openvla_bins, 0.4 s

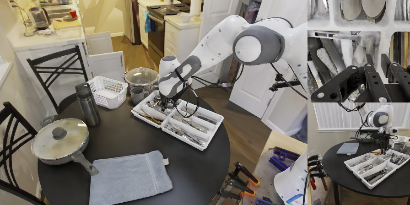R 64 36 1082, -2 73 69, -58 55 -60, 20. Camera 785, -1 -77 -63

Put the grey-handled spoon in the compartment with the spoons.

135 129 133 125 125 127 59
